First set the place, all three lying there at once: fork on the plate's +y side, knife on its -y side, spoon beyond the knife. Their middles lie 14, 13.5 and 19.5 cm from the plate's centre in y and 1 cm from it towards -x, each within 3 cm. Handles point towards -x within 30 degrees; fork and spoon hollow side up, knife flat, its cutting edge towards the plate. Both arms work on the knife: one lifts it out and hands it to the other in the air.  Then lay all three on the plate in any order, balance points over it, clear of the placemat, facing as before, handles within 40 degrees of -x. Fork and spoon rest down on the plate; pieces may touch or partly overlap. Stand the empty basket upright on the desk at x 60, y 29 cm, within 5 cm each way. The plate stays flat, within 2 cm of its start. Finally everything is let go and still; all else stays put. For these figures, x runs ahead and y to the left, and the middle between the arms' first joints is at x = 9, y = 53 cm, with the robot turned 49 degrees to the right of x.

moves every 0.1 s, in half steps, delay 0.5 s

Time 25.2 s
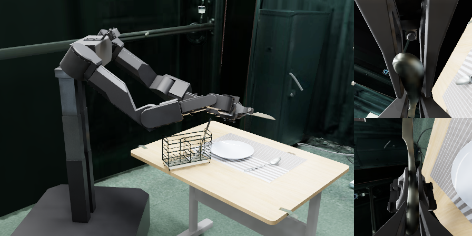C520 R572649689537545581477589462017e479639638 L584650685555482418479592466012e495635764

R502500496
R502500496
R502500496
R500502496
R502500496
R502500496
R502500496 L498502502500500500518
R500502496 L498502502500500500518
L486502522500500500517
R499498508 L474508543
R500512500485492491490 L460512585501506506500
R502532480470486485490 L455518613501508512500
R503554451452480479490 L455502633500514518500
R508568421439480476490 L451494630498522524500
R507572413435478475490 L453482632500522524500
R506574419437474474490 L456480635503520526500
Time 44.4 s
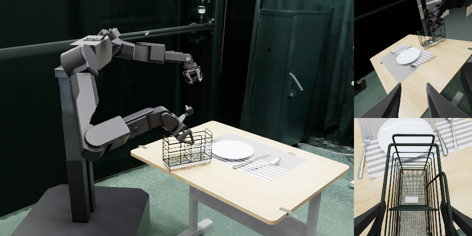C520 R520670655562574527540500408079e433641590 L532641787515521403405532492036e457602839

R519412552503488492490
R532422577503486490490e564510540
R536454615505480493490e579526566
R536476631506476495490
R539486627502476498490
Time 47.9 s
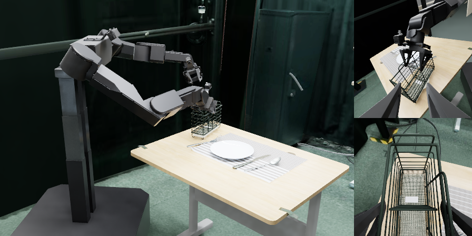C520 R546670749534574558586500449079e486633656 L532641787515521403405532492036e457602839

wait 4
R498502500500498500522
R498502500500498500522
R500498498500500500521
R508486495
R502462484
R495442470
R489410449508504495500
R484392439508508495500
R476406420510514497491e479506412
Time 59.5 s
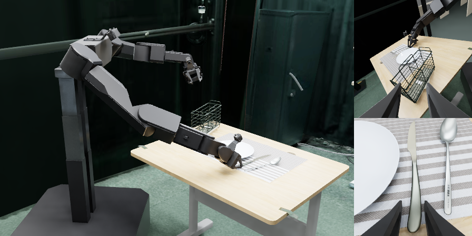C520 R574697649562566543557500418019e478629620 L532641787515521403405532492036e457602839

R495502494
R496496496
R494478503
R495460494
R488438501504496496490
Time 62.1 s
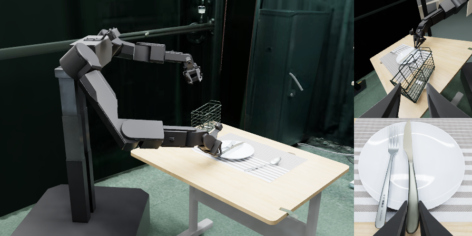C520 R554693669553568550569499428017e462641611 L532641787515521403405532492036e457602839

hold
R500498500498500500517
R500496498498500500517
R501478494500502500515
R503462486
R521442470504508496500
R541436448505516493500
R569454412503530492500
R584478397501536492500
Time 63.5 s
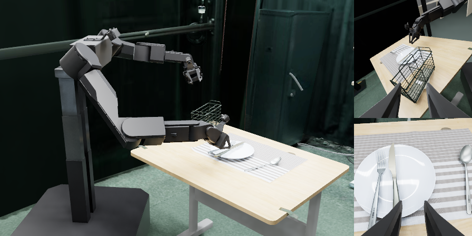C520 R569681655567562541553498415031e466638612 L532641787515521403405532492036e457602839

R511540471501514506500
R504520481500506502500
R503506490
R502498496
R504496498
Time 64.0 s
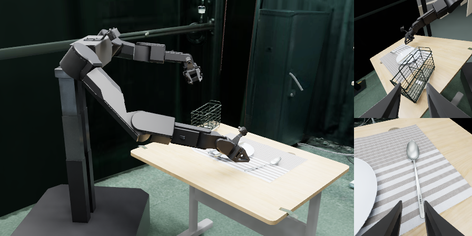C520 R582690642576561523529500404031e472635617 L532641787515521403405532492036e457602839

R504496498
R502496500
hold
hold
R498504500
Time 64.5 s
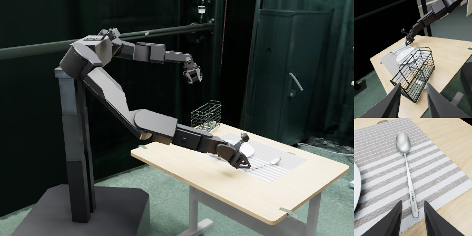C520 R582693640576561521527500404031e474634619 L532641787515521403405532492036e457602839

R498504500
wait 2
R500508504
R501516508
R501528506
R502532498
R503530490
R501528486
R499520490496502502469
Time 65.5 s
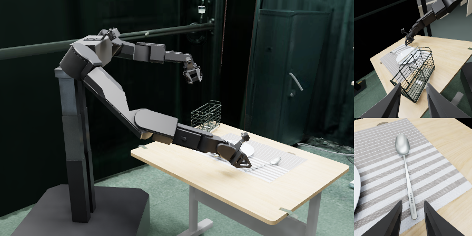C520 R583693640577560521526500404031e475634621 L532641787515521403405532492036e457602839

R495516492496502504469
R496510496498500502483
R496508496498500502492
R494510497498500502492
R496508496498500502492
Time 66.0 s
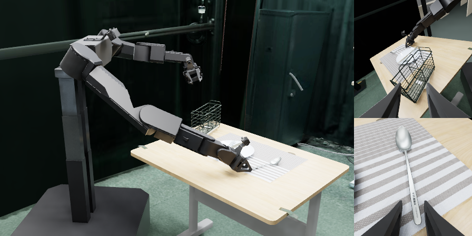C520 R584697640578559521527500404018e479632625 L532641787515521403405532492036e457602839

R496502498
R496498498
R496498496
R494504497
R493504495
R493504493
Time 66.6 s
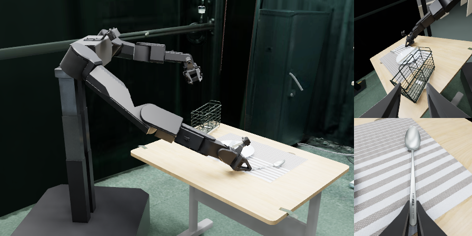C520 R584697640577560521527499404009e479631626 L532641787515521403405532492036e457602839

R493506491
R495504486
R495504486
R497502488
R497502492
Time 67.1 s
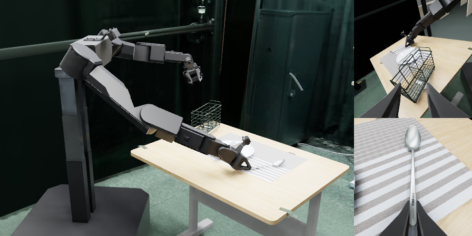C520 R584697642577561521527499404009e479632626 L532641787515521403405532492036e457602839

hold
hold
hold
hold
hold
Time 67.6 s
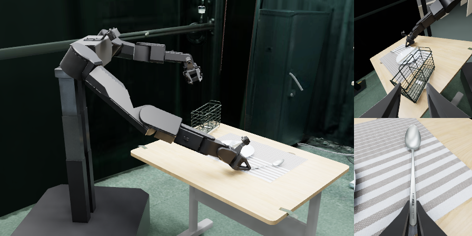C520 R584697641577560521528499404009e478633624 L532641787515521403405532492036e457602839

R498482502
R496464502500496500492
R484446522502484498492
R482426544504474496492
R470422583503458494492
R461430605503450494492
R448462600500452498492
R441496587494458505492
R452524559493470507492
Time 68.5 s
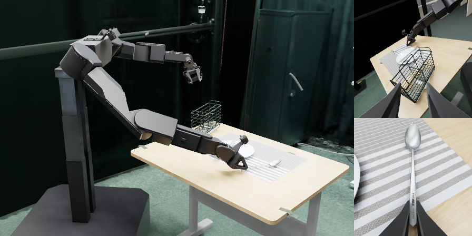C520 R578693642572564526534500406009e473635618 L532641787515521403405532492036e457602839

R470530539492480505492
R490520519494492501492
R502510516e503508514
R503502514
R505496514
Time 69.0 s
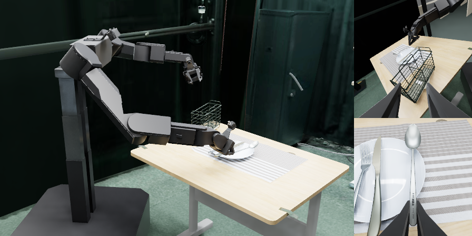C520 R565689661556567549565502424009e468636613 L532641787515521403405532492036e457602839

R510490517
R508490517
R508492517
R508492517
R507492513
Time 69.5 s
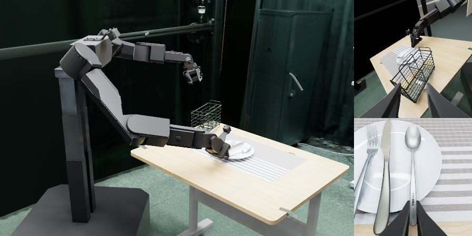C520 R562693661554569549568499426009e468637613 L532641787515521403405532492036e457602839

R503496510
R500498504
hold
hold
R500498502500498500517
R500496502500498500517
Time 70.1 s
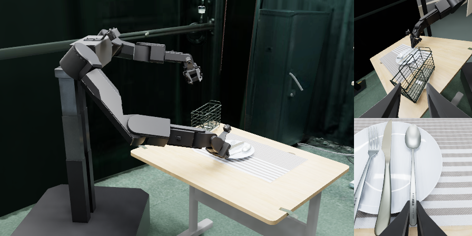C520 R563693663554568549568500427009e468638614 L532641787515521403405532492036e457602839

R500480498500500500515
R499464492
R490436483502500498506
R481418472502500498505
R473414451500502496510
R467420449500502496508
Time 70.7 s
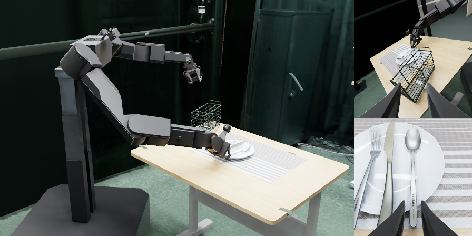C520 R562692664552569550569500427024e467637612 L532641787515521403405532492036e457602839

R466444465500500498509
R473458475500498498505
R482480484
R488496485
R492506485
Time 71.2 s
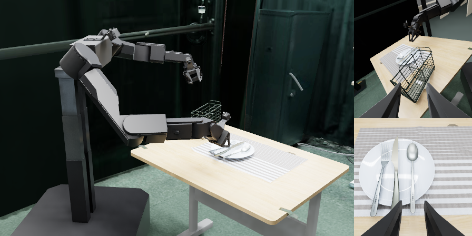C520 R559675660553569550568501427035e464636607 L532641787515521403405532492036e457602839

R492506485
R492504485
R492504485
R495504486
R497500492
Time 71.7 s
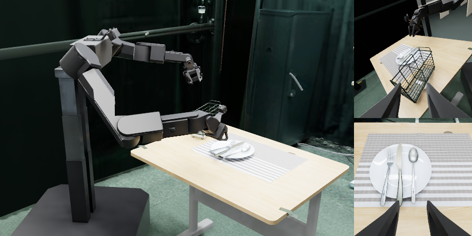C520 R556670658553568551569500428039e460635602 L532641787515521403405532492036e457602839

hold
hold
hold
hold
hold
hold
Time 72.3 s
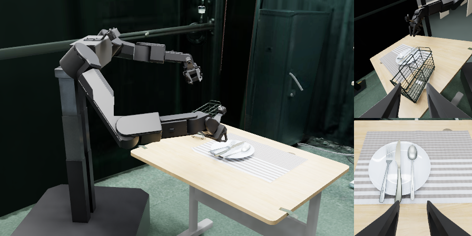C520 R556670657553568550569500427039e459635602 L532641787515521403405532492036e457602839

hold
hold
hold
hold
hold
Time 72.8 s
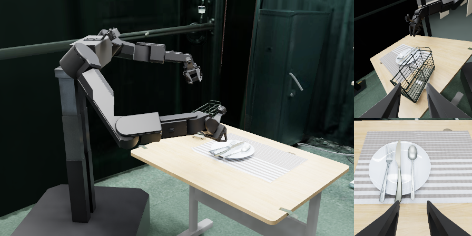C520 R556670657553568550569500427039e459635602 L532641787515521403405532492036e457602839

hold
hold
hold
hold
hold
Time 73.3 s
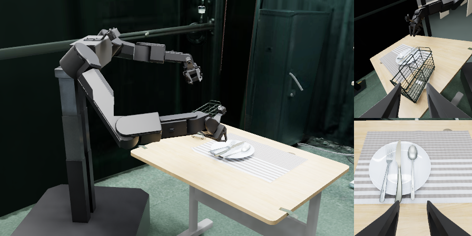C520 R555670657553568550569500427039e459635602 L532641787515521403405532492036e457602839

hold
hold
hold
hold
hold
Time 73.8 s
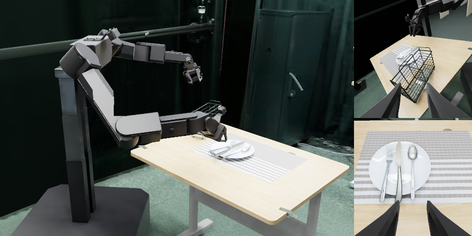C520 R555670657553568550569500427039e459635602 L532641787515521403405532492036e457602839

done
